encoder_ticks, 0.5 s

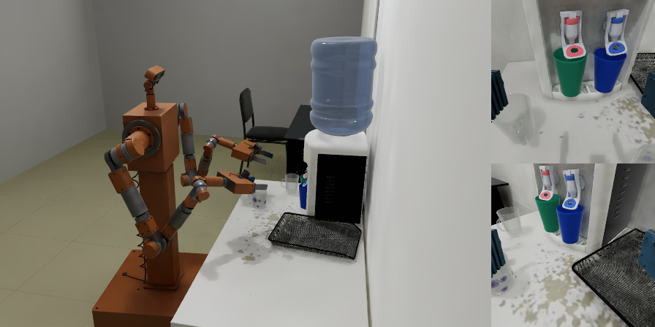R joints 117 -80 -79 -117 52 80 -25, 508 -211 210, 77 60 -24, 61 -79 0, 88. L joints -98 -103 146 -129 42 76 -23, 528 108 210, 94 -25 -23, -26 -97 0, 88. Torso joints 0. Base. Camera 643 -1912 922, -10 93 -34, 99 11 0
3383,1136,1148,719,2644,2953,1762,88,935,874,3710,577,2528,2917,1788,88,0,0,0,2048

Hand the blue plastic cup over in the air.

3383,1136,1148,719,2644,2953,1762,88,888,863,3724,725,2558,2893,1655,88,0,0,0,2048
